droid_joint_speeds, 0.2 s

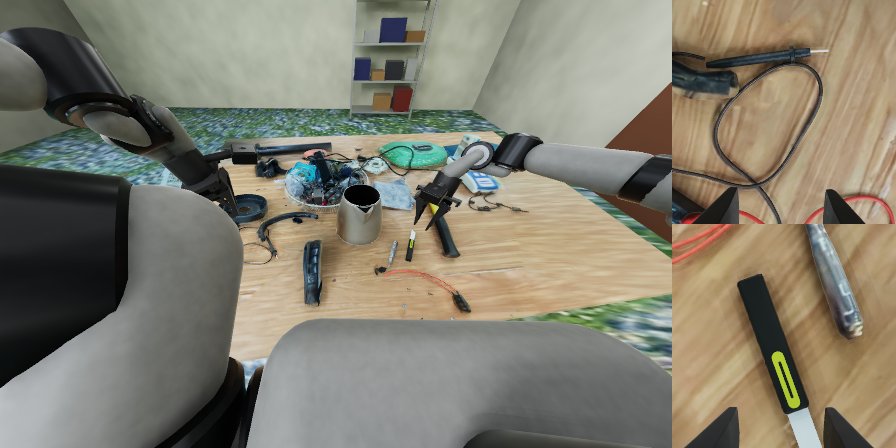R joints -56 63 -53 -103 11 -23 -90, 422 -164 87, -33 31 -89, 67 74 1, 29. L joints -37 126 -19 -144 56 31 -57, 369 292 184, 11 -23 -97, -91 -42 0, 30. Torso joints 334. Base. Camera 64 59 449, 70 2 -71, 2 -100 -1

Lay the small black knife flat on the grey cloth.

[0.22, -0.58, 0.20, 0.67, 0.00, -0.98, -0.71, 0.67, 0.00, 0.00, 0.00, 0.00, 0.00, 0.00, 0.00, 0.67, 0.000, 0.000, 0.000, 0.00]
